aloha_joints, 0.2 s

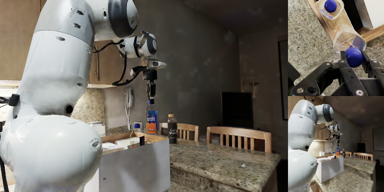R joints 4 12 23 -84 -5 96 65, 569 255 451, 0 -1 -100, 60 80 -1, 30. Camera -91 -343 460, 71 70 3, 70 -71 -4
[0.076, 0.207, 0.395, -1.469, -0.084, 1.667, 1.130, 0.35]

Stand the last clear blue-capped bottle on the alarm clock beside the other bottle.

[0.076, 0.239, 0.401, -1.425, -0.086, 1.647, 1.132, 0.00]
